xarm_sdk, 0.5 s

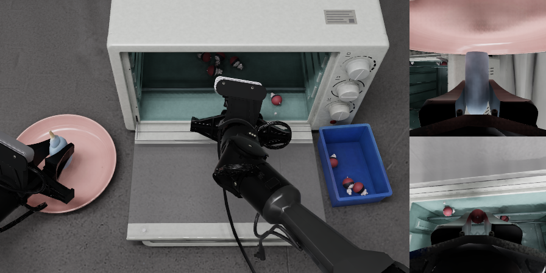R 484 -87 86, 74 -9 -67, 14 99 2, 19. L 424 226 82, 81 -50 -32, 53 85 0, 25. Camera -2 -10 894, 48 -1 -87, -1 -100 1
right.set_servo_cartesian([483.9, -86.7, 86.1, 178.5, 48.2, 170.9])
right.set_gripper_position(180)
left.set_servo_cartesian([424.2, 226.5, 81.5, -179.6, 71.6, 148.5])
left.set_gripper_position(239)

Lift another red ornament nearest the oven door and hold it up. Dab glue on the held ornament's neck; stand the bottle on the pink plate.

right.set_servo_cartesian([387.5, 16.7, 120.8, 168.3, 43.8, 196.8])
right.set_gripper_position(119)
left.set_servo_cartesian([412.7, 196.8, 162.7, -254.3, 47.3, 68.1])
left.set_gripper_position(191)
